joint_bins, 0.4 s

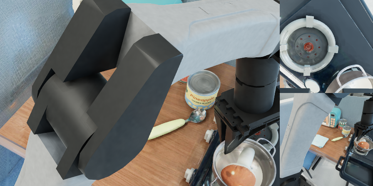R joints -24 125 107 -70 13 15, 346 -182 84, -6 -21 -98, -63 -75 20, 6. Camera 44 -185 588, 52 29 -80, 49 -87 0

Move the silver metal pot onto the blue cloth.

144 113 109 131 128 146 0
